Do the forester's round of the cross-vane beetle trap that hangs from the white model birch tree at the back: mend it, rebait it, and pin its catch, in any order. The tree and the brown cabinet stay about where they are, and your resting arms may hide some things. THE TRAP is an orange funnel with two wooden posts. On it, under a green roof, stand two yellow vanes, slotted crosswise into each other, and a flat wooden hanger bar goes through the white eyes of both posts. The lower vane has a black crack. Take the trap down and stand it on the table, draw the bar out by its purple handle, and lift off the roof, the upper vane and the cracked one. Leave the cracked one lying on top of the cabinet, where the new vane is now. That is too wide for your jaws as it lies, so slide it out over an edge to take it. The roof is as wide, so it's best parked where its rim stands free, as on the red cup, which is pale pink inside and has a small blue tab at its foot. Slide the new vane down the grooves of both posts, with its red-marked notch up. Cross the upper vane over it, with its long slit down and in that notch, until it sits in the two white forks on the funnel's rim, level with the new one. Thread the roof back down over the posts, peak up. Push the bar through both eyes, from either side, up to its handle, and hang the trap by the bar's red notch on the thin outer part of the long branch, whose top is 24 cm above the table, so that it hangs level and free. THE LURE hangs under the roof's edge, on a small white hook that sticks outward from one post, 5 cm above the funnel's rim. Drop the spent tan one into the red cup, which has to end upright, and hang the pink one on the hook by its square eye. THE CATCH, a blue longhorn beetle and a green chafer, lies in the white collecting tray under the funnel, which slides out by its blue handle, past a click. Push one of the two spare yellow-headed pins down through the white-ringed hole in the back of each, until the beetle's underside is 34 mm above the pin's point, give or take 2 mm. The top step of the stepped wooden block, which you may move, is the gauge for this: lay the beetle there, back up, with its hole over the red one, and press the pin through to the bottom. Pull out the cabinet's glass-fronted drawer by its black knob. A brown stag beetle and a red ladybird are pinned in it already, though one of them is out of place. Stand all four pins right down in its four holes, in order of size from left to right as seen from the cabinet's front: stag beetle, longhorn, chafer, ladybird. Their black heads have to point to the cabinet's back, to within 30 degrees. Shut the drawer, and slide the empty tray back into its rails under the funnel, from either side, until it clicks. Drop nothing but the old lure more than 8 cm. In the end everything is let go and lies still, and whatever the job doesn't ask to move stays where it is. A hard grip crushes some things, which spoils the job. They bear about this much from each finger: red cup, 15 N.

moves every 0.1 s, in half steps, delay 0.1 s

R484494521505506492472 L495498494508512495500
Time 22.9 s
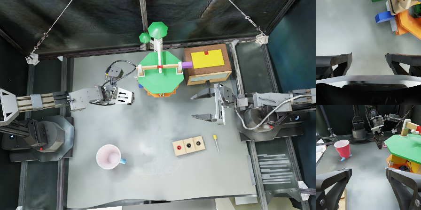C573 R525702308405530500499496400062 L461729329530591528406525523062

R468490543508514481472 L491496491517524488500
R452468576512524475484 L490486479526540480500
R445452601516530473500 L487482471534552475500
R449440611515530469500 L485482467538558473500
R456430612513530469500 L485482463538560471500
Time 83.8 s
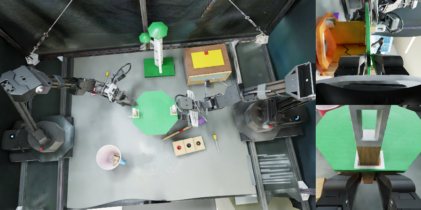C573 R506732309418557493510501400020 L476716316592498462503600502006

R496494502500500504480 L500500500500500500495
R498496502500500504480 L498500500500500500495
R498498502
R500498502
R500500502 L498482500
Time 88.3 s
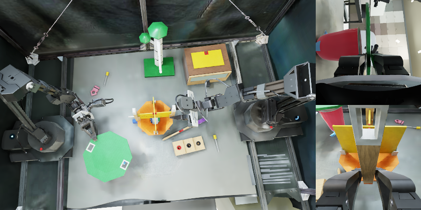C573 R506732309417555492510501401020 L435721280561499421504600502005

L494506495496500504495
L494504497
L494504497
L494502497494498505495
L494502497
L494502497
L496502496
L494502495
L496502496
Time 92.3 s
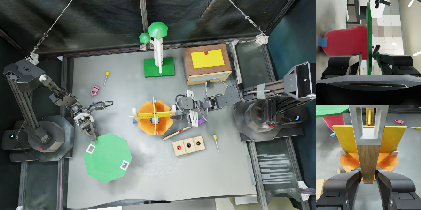C573 R506732309417555492510501400020 L433726279562496422502600496025

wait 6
L486500519
L471500539
L481502560515512493500
L496502569531524485500
L522492564544538476500
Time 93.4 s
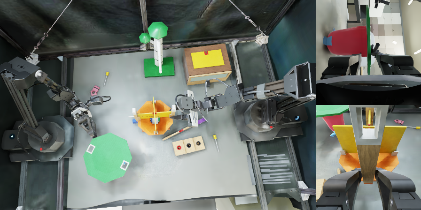C573 R506732309417555492510501400020 L430726286560497420505600500026

L541482561552546471500
L556470549558552469500
L562460543559552467500
L567456536559552467500
L569454534559552467500
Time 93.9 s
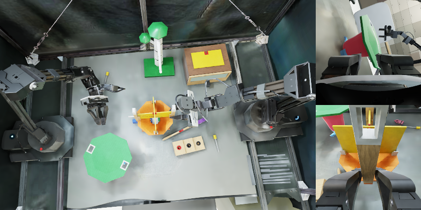C573 R506732309417555492510501400020 L439721297530521407531590531026

L574456540559550467500
L578458545561548467500
L583454555563546464500
L589452558565546464500
L594448560565544466500
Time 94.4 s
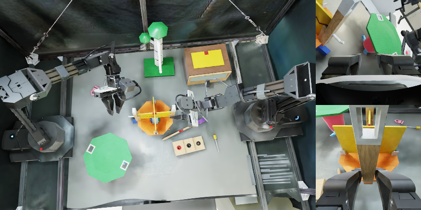C573 R506732309417555492510501400020 L455714308503561421568557547026

L598446560567542466500
L601444549567542468500
L606440537567540468500
L609450507566544472500
L611462482566546476500
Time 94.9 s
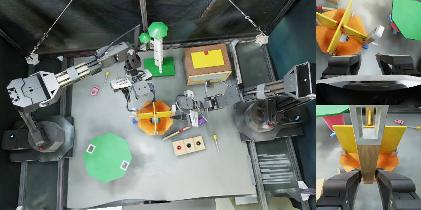C573 R506732309417555492510501400020 L473706318497589455589523540026

L600484449559546483500
L586502428551544488500
L562510430537536491500
L547512442527526492500
L531512467517514492500
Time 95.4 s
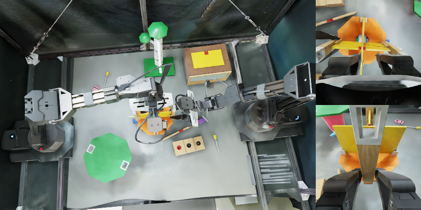C573 R506732309417555492510501400020 L488709306493599492599508513026

L523514482509508491500
L513522491503502494500
L509524493501500494500
L510512495
L509498493501500494500
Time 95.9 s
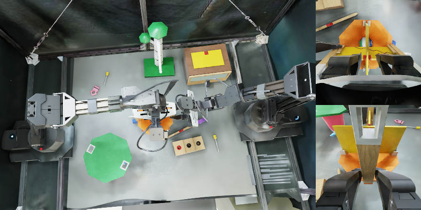C573 R506732309417555492510501400020 L491717304494600498599506509026

L509488493501500494500
L509488493501500494500
L509486493499500494500
L509486493499500494500
L509486493499500494500
L511484493501500492500
L510484495501500492500
L509484493499500494500
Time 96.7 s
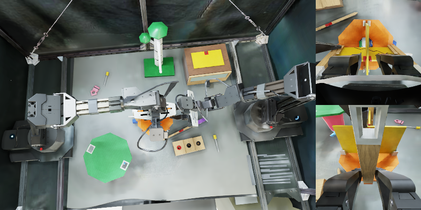C573 R506732309417555492510501400020 L491717304493600498599507508026

L509482491499500494500
L511482493499500492500
L511482493499500492500
L511482493499500492500
L511482493501500492500
L511482493501500492500
L512482495501500492500
L511482493499500492500
L511482491499500492500
L511480493499500492500
L510482495501500492500
L509482493499500494500
L509482493499500494500
L512482495501500492500
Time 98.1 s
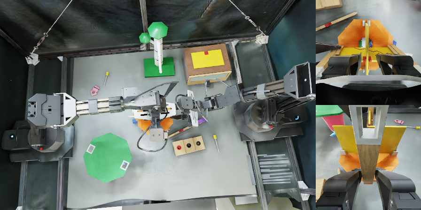C573 R506732309417555492510501400020 L490718304493600498599507508026

L514480495501500492500
L514480495499500492500
L511484489501500490500
L509490487501500488500
L507490487501500490500
L509486487503500488500
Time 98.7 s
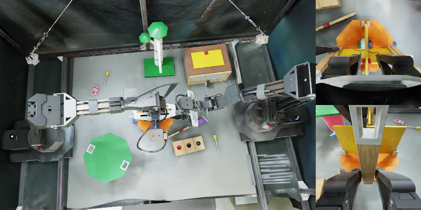C573 R506732309417555492510501400020 L490720303493600498599507508026

L513484491503500486500
L515482491503500486500
L515482493501498486500
L515486493501498486500
L515482493501498488500
